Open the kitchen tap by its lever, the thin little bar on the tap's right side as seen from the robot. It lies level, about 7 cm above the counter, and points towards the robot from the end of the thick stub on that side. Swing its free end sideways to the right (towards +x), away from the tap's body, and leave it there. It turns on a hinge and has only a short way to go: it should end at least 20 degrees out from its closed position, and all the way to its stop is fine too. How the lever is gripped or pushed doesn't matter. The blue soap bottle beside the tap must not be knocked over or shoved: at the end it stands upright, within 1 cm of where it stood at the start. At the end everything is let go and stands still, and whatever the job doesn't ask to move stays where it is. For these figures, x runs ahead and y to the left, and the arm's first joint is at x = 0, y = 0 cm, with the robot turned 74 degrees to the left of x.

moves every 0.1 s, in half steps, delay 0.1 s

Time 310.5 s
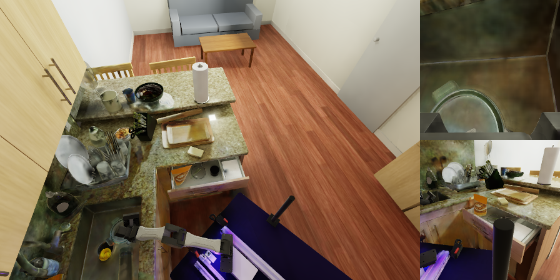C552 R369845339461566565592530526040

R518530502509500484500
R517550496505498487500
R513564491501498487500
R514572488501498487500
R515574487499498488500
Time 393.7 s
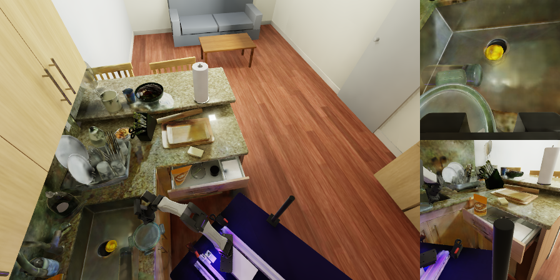C552 R403816334437565458467527591015

R488492504508492504517
R485488510511496505500
R494488516511512505500
R505490521511530505500
R518490519510540500500
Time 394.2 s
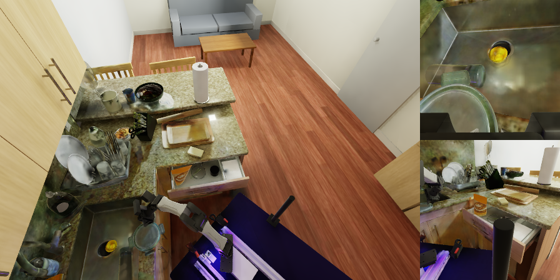C552 R402816334436563456465526590031

R525490519507544493500
R530490518505544489500
R528490519505544489500
R529490517503542491500
R527490515504540492500
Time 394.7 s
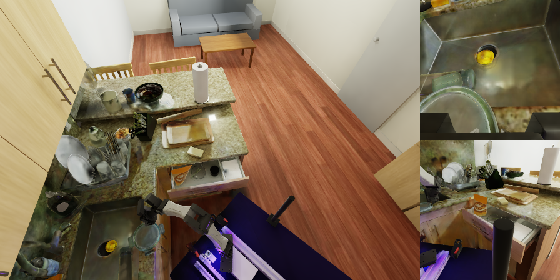C552 R405816334427562471482524595031

R526492513504538492500
R521490512504530492500
R516490513504522492500
R511490512504514495500
R511490509504512495500
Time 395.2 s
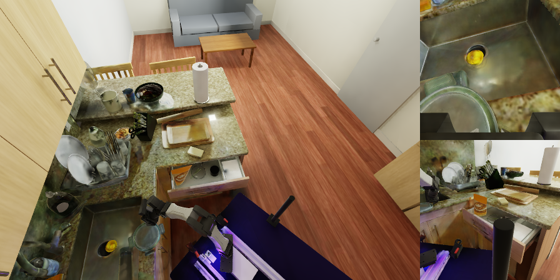C552 R407816335425563481496525597031

R511490509505510497500
R511490509505510497500
R508490509505508497500
R503490505
R499490503
